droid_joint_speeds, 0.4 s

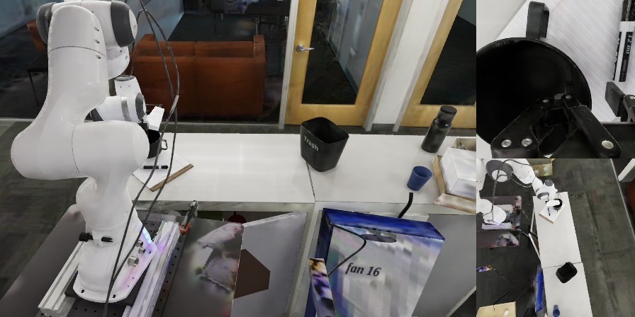R joints 17 47 1 -116 -3 165 -79, 547 180 70, 3 0 -100, -99 -16 -3, 41. Camera -440 -385 912, 76 12 -64, 15 -99 0

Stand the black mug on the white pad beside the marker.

[0.00, 0.01, 0.00, 0.01, 0.00, 0.00, 0.00, 0.55]
